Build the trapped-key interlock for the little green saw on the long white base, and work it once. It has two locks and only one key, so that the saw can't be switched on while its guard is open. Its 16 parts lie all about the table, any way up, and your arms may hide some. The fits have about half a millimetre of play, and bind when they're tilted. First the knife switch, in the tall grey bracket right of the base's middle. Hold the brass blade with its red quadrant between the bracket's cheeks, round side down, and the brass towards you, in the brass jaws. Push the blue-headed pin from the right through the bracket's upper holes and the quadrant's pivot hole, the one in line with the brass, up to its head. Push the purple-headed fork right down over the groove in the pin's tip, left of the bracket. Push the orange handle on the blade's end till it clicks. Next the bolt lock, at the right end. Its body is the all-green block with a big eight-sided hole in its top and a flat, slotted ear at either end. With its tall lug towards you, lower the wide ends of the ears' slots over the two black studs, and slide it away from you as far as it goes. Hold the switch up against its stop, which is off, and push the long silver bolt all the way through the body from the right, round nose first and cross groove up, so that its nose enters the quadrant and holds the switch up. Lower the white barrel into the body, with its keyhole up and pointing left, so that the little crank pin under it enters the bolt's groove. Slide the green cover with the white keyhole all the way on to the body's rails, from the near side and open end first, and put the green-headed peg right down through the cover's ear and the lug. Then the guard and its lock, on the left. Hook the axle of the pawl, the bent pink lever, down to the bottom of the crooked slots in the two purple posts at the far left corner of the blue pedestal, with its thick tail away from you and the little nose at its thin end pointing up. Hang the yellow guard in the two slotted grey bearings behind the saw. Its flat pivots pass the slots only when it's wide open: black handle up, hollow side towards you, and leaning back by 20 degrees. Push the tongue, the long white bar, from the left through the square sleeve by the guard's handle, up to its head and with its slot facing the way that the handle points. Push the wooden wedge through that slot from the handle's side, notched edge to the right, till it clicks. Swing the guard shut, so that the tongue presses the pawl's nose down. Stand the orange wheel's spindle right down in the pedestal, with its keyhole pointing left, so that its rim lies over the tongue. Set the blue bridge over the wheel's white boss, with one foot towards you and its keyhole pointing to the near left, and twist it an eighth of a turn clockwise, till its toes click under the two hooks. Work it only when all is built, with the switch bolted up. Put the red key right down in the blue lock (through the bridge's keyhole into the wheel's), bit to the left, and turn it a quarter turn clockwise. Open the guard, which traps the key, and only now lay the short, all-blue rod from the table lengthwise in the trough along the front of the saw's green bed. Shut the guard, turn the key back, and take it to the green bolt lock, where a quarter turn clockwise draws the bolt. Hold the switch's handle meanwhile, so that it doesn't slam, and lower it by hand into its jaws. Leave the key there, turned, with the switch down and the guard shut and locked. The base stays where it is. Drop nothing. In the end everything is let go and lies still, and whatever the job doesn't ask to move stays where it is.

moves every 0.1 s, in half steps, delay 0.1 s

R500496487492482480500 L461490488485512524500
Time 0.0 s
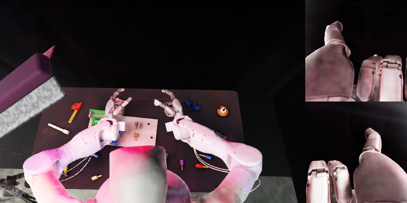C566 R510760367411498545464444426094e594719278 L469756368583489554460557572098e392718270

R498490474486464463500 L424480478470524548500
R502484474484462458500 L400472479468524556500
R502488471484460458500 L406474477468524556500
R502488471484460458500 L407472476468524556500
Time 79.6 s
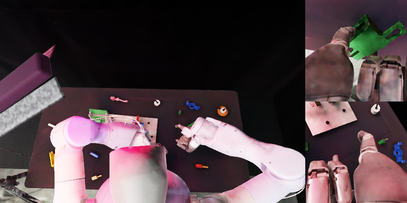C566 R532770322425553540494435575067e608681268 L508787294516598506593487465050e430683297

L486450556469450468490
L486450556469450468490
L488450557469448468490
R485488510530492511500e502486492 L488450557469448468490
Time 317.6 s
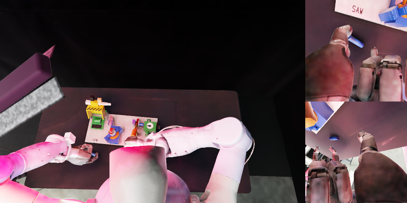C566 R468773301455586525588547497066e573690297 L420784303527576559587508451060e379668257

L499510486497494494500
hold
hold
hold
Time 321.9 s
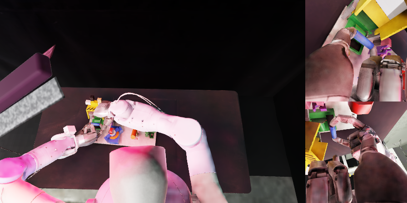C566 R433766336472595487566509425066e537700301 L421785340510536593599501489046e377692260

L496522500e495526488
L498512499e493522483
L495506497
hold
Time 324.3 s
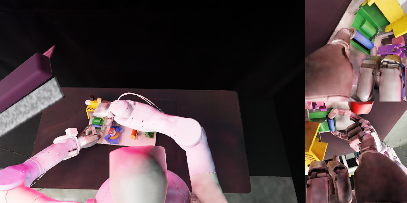C566 R433766336472595486566509425066e537700301 L421792340509536593599502489046e376703255

hold
hold
hold
hold
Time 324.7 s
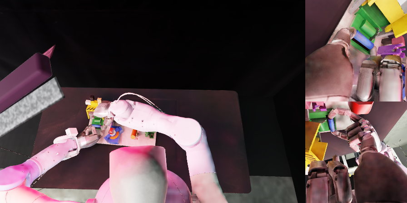C566 R433766336472595486566509425066e537700301 L421792340509536593599502489046e376703255

L499502502500500500514
L499502502500500500507
L500500500499500502507
hold
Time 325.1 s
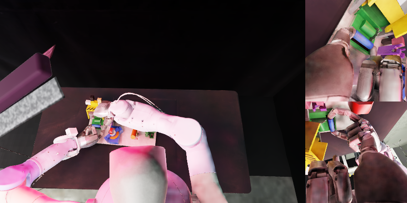C566 R433766336472595486566509425066e537700301 L421792340509536593599502489048e376703255

hold
hold
L500500500500500500505
L500500500500500500505
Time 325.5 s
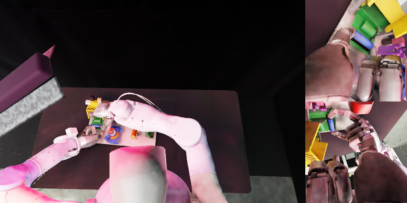C566 R433766336472595486566509425066e537700301 L421792340509536593599502489049e376703254

L500500500
L500500500
Le498510487
Le498510487
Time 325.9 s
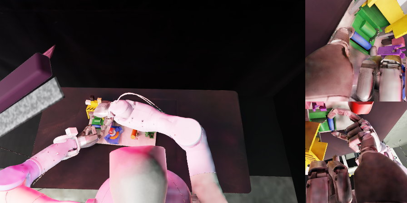C566 R433766336472595486566509425066e537700301 L421792340509536593599502489052e376703254

hold
hold
hold
R530476486491526504490 L497484501
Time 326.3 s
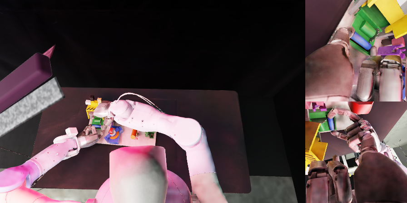C566 R433766336472595486566509425066e539700301 L421792340509536593599502490052e375704253

R559454474481554506490 L496468503
R573464477478562507484 L478450504514500512500
R570482474478560507490 L458440503525502525500
R571506472477562506493 L442434499540504539500
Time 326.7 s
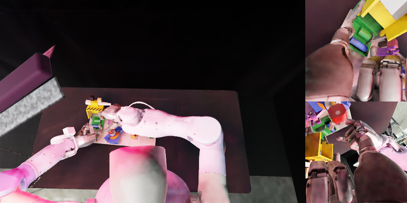C566 R444760331462592486534500406050e553697302 L417785340508531595599509489052e373701248

R570522474477562506500 L434430497551504549500
R541516486487534502500 L440430493553506550500
R514502503501508498500e479440500 L448428491552510552500
Re478458500 L457430491549512553496
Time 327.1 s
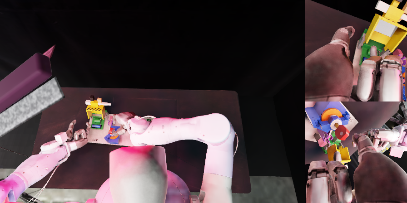C566 R455762327455589488502488401045e559687301 L405771338508497600588547495052e370695238

L465434493549514553500
L472442494546518554500
Re483472498 L475448496544520555500
Re475460496 L476458499542520558500
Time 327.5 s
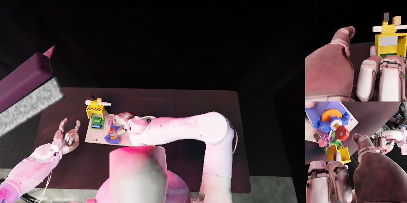C566 R455762327456589488502488401045e556683301 L399759336527470591563577507050e369692231

L479466500538522561500
L479474505535522562495
L479482509533522562495
Re474462493 L481488515530524563500
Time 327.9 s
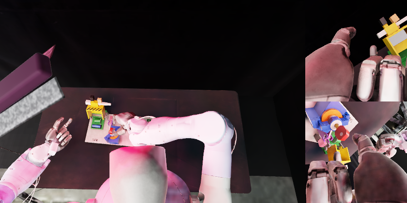C566 R455762327456589489502488401045e554679301 L394754336557466575526594523045e369692230

Re470460493 L481492519530526563500
L480496525528528562500
L482498529528528562500
L487498534528528562495
